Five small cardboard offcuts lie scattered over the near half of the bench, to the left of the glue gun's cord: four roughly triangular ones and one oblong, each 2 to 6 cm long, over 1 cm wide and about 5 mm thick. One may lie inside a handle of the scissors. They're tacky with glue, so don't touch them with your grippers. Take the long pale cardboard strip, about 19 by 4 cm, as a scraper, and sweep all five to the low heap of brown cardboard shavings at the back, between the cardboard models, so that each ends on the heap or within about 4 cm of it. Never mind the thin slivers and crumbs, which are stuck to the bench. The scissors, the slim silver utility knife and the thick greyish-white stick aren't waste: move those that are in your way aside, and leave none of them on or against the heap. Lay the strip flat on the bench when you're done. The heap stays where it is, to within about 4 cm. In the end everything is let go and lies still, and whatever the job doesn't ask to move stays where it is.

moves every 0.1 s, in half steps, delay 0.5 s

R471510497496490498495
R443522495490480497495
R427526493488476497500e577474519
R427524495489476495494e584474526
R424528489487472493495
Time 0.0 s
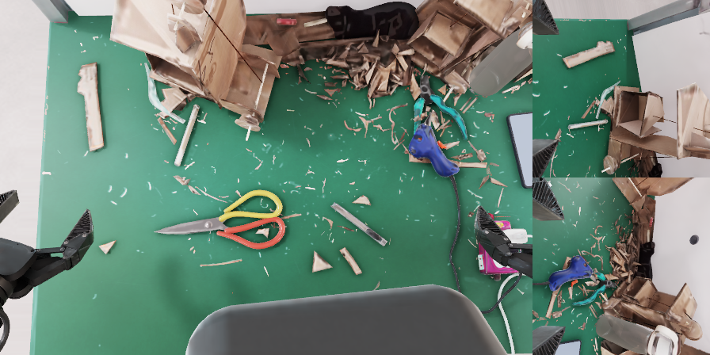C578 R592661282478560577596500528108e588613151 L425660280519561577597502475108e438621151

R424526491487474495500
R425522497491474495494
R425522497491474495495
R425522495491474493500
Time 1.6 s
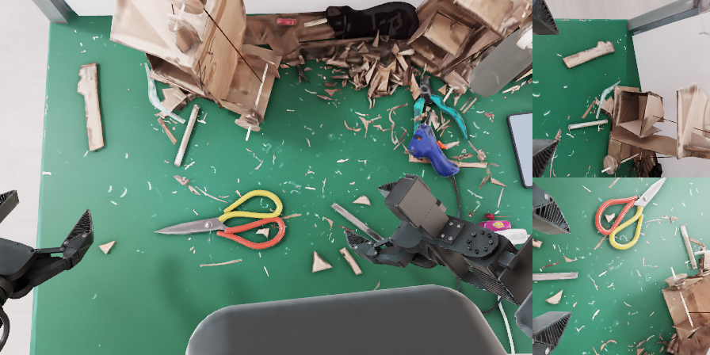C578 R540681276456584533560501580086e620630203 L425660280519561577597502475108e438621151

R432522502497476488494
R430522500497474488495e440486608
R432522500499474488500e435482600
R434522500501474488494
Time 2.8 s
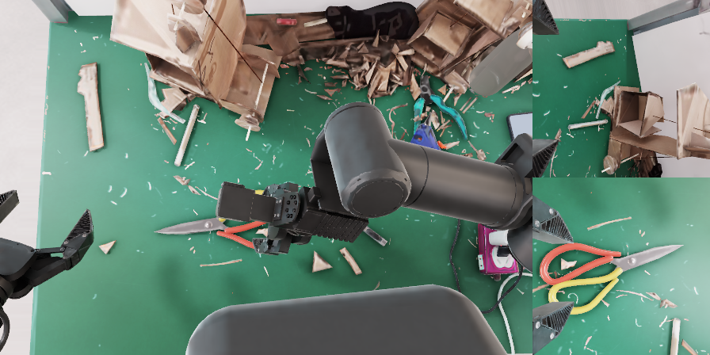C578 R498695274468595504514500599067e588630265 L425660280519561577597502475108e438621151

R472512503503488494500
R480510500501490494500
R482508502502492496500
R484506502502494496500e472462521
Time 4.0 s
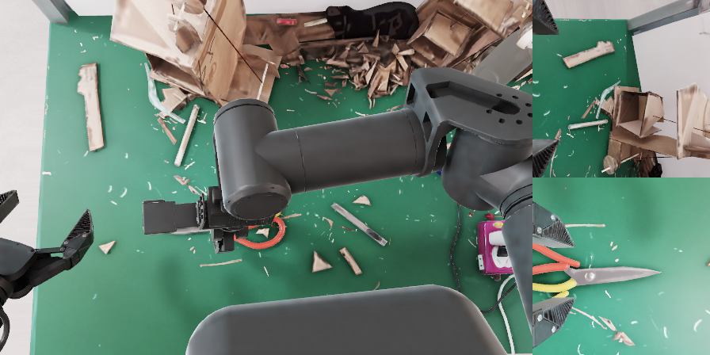C578 R479702272480598498490500600059e561613282 L425660280519561577597502475108e438621151

hold
hold
hold
R498528500
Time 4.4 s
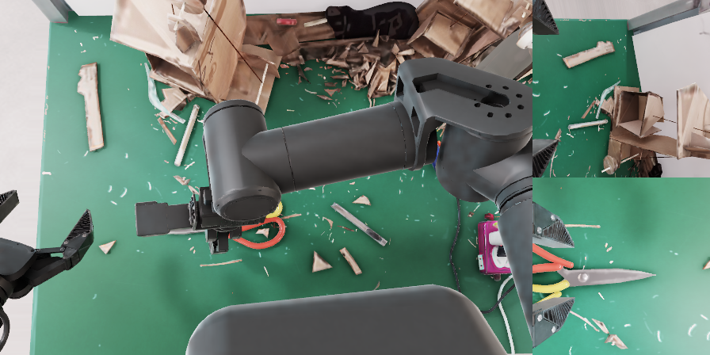C578 R477703273480598498488500599059e558610283 L425660280519561577597502475108e438621151

R496556500500498500500
R502556496
R503542494
R502526496
R502518496
R500508496500500500460
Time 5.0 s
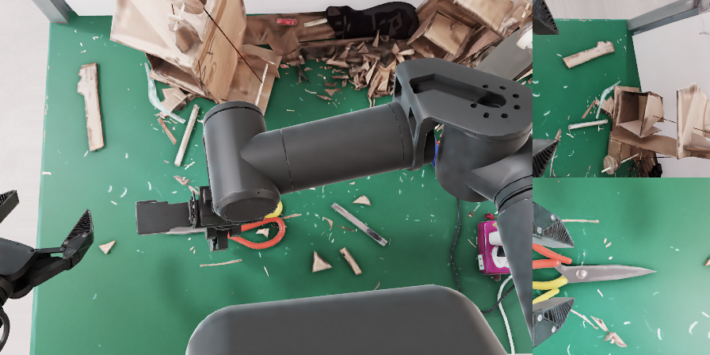C578 R476706273480598498488500599059e557610283 L425660280519561577597502475108e438621151

R500504496500500500460e501512494
R500502498500500500460e501512494
R500500500500500500460
R500500500500500500460
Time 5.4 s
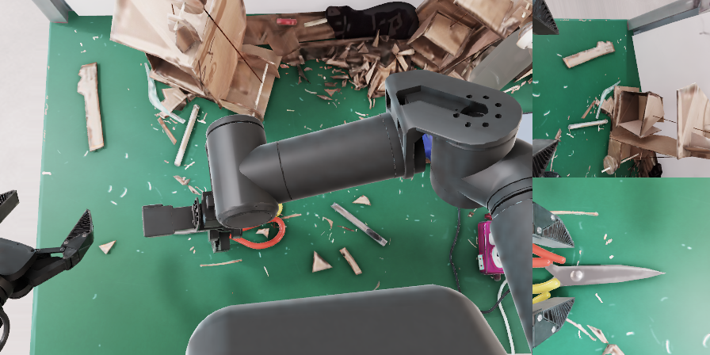C578 R476713273481598498487500599059e556613281 L425660280519561577597502475108e438621151

R500502500500500500460
R500456500
R500410500
R491428505
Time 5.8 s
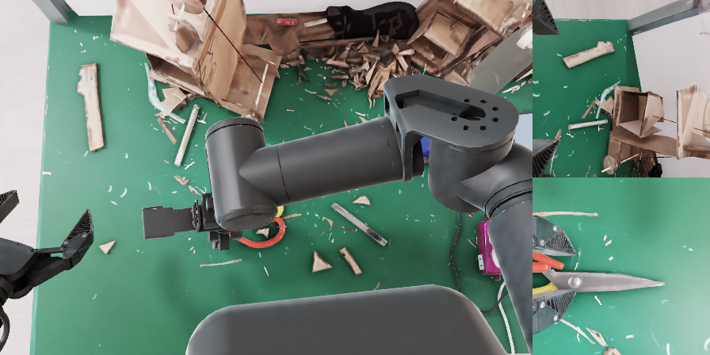C578 R476714273481598498487500599040e556614281 L425660280519561577597502475108e438621151

R491470509
R500496502
hold
hold
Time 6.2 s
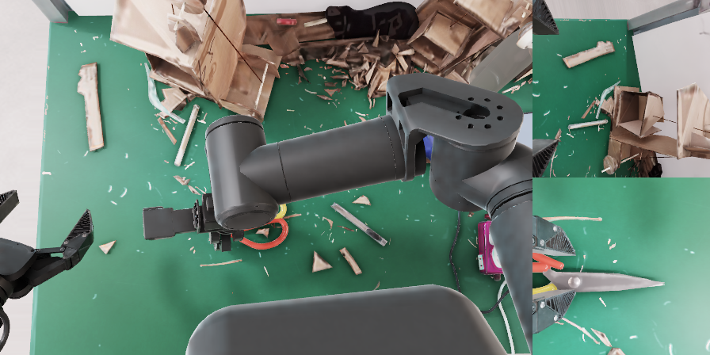C578 R478709272482598497487501599040e557613281 L425660280519561577597502475108e438621151

hold
R528498495500516500490
R557498487500532500490
R574506477496538500490
